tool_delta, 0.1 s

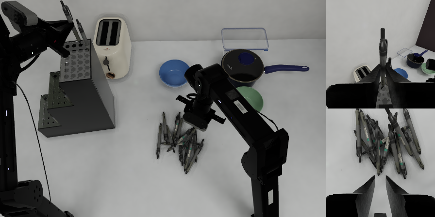R 104 824 358, -11 99 -13, -85 -2 53, 21. L -246 481 476, 61 23 76, 78 0 -63, 9. Camera 902, -1 90 44, 100 1 0

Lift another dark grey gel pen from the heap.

R503496506504502497501 L500500500500500500491
